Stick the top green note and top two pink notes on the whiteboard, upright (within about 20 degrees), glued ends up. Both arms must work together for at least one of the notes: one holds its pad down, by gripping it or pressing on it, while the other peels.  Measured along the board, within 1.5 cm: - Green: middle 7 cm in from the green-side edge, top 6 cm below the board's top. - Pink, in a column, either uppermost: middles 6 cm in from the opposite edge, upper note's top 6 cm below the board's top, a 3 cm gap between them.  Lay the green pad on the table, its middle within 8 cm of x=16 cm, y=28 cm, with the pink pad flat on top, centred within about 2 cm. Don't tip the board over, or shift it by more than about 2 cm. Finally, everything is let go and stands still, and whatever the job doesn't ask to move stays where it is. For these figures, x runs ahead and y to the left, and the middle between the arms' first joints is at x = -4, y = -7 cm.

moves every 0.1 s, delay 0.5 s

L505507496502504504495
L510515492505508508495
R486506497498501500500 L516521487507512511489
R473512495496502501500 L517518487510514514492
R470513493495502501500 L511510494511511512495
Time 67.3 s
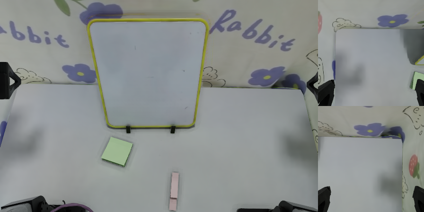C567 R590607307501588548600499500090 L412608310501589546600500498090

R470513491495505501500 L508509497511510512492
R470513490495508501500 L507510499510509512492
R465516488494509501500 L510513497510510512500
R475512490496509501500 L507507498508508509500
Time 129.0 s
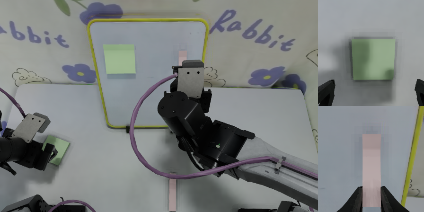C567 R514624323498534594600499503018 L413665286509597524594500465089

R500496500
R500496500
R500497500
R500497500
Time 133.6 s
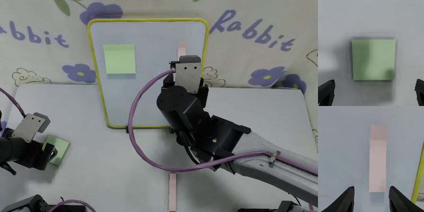C567 R511623322494535594600501506037 L413665286509597524594500465089

R510528458481505498500
R508527460481504498500
R507531458480503497500
R508534457479503497500
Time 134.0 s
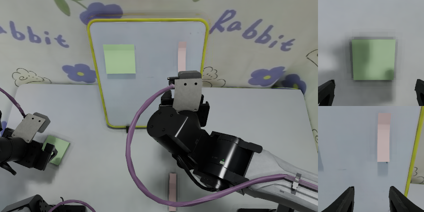C567 R509623310492544589600504506037 L413665286509597524594500465089

R508532458480503497500
R507532457480503497500
R507531457480503497500
R507530458481502497500
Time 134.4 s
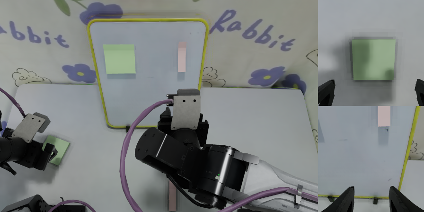C567 R509628300494556582600505504037 L413665286509597524594500465089

R508531458480502497500
R507531457480503497500
R507531458480503496500
R508533456480502496500
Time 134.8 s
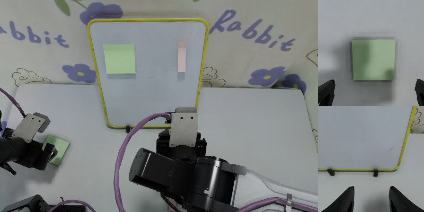C567 R509637287495572569600505502037 L413665286509597524594500465089

R509533456480502496500
R510533456480502496500
R512537455480502494500
R513538456480502493500
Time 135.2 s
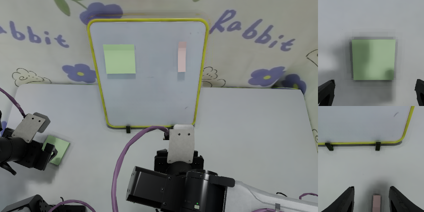C567 R507645276495583556600506500037 L413665286509597524594500465089

R512536458481502494500
R512528468485502495500
R511524472487502496500
R511521475489501496500
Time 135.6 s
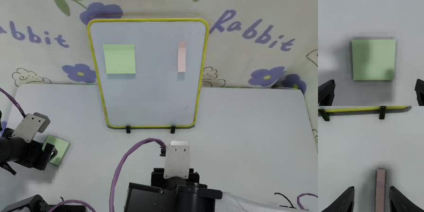C567 R506651266494590542600508499037 L413665286509597524594500465089

R511521476490500495500
R512520478491500495500
R513518481492501495500
R514516484493501495500
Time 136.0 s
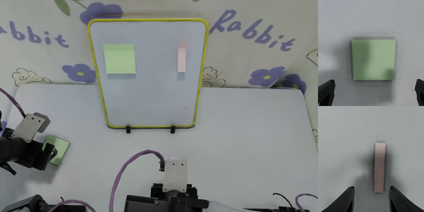C567 R506659256495596527600505497037 L413665286509597524594500465089

R514515485494500494500
R514514486495500494500
R514514486495500494500
R515514487495500494500
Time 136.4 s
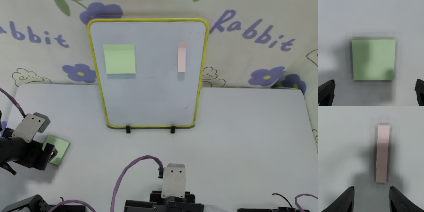C567 R505663250495598519600506497037 L413665286509597524594500465089

R516512490496500494500
R516511492497500494500
R516509493498500494500
R516508494499500494500
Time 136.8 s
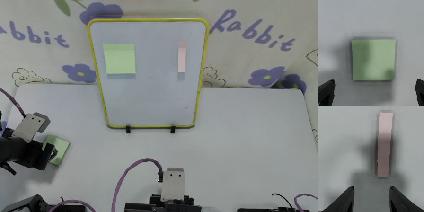C567 R504665247494599514600506496037 L413665286509597524594500465089

R517508494499500493500
R517508495499500493500
R515507496499500494500
R511505498499500495500
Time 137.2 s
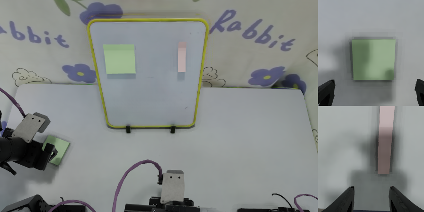C567 R504666246494599511600507496037 L413665286509597524594500465089

R507502499499500497500
R504501499
hold
hold
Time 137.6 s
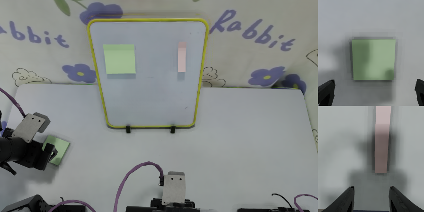C567 R506668245497599511600504496037 L413665286509597524594500465089

hold
hold
hold
R500509502
